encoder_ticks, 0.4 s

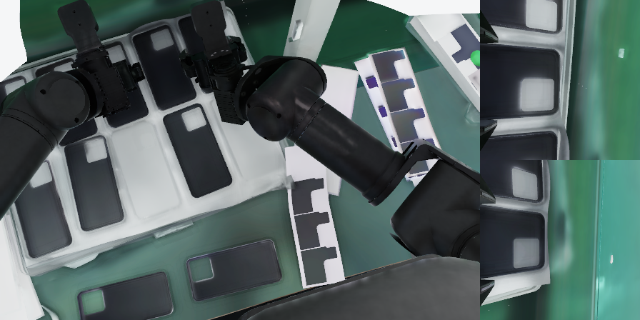R joints -29 -3 42 -70 -49 35 -42, 595 -7 66, 73 5 -68, 6 -100 -1, 79. L joints -59 32 -84 -67 116 28 50, 580 186 57, 43 6 -90, 13 -99 -1, 79. Camera 183 42 865, 22 -6 -97, -27 -96 0
1716,2014,2521,1256,1494,2446,1569,79,1373,2413,1097,1283,3363,2367,2614,79

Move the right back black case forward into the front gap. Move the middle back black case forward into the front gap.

1717,2009,2516,1234,1484,2462,1557,66,1370,2421,1102,1266,3371,2370,2627,66
